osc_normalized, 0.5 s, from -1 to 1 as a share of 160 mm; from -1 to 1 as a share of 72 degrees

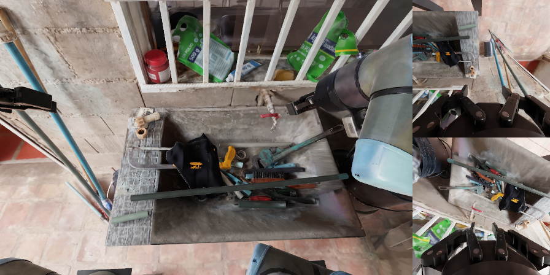R 415 -252 365, 51 7 -86, -35 93 -14, 48. L 376 352 414, 47 -1 -88, 1 100 -1, 88. Camera 80 -1 757, 53 -3 -85, -3 -100 1

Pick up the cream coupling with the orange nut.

[0.304, 0.769, -0.407, -0.126, -0.062, 0.335, -0.11, 0.000, 0.000, 0.000, 0.000, 0.000, 0.000, -1.00]
